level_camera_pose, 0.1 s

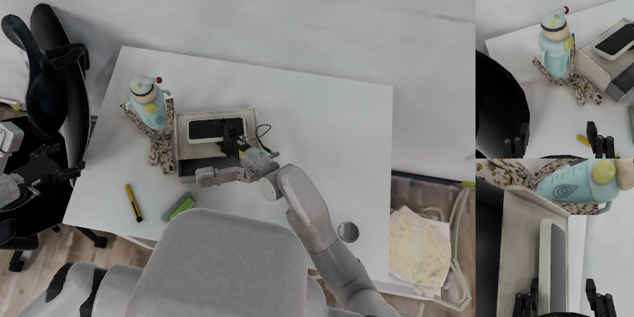R -48 883 392, -57 47 67, -4 -84 54, 57. L -387 764 280, 44 60 66, 83 0 -56, 70. Camera 1001, 0 94 34, 100 0 0
R488721348443547567496416554057 L403691320544560566583500444070

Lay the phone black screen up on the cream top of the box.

R488721346443547567496416554057
